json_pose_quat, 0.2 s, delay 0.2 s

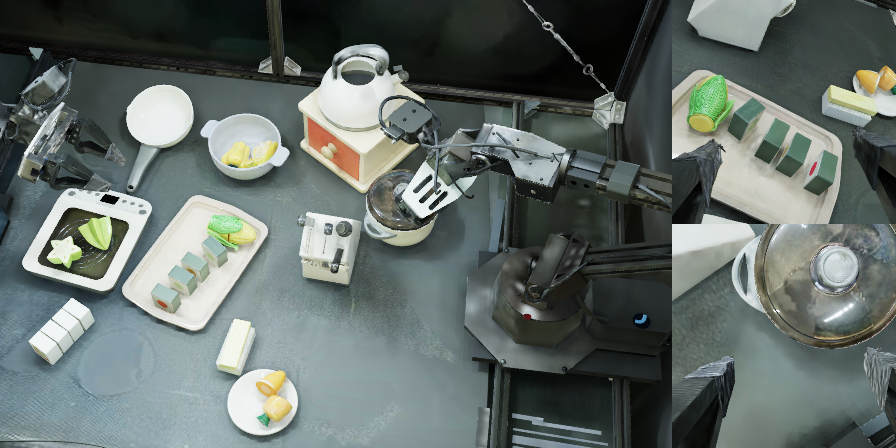R 91 -281 147, 25 35 -90, 82 -58 0, 63. L 48 166 183, -10 -93 -35, -93 -3 36, 63. Camera -675 -269 1219, 55 8 -83, 15 -99 0
{"right": {"position": [0.091, -0.281, 0.147], "rotation": [0.100, -0.866, -0.449, -0.195], "gripper": 0.063}, "left": {"position": [0.048, 0.166, 0.183], "rotation": [0.491, 0.658, -0.492, 0.290], "gripper": 0.063}}

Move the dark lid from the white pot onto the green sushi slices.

{"right": {"position": [0.143, -0.269, 0.147], "rotation": [0.083, -0.874, -0.452, -0.155]}, "left": {"position": [0.056, 0.196, 0.188], "rotation": [0.484, 0.661, -0.495, 0.289]}}
